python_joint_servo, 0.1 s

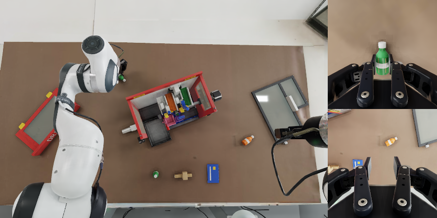R joints 22 -18 -15 -111 -6 93 6, 458 -361 342, 0 0 -100, 6 -100 0, 40. L joints -39 50 33 -69 -28 115 129, 742 223 22, 3 -1 -100, -76 65 -3, 26. Camera 451 20 890, 14 -2 -99, 0 -100 2
right.servo_j([0.390, -0.322, -0.256, -1.938, -0.096, 1.626, 0.112])
right.gripper.move(0.040)
left.servo_j([-0.680, 0.879, 0.583, -1.209, -0.495, 2.011, 2.253])
left.gripper.move(0.026)

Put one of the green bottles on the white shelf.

left.servo_j([-0.684, 0.864, 0.591, -1.204, -0.486, 1.992, 2.246])
left.gripper.move(0.000)
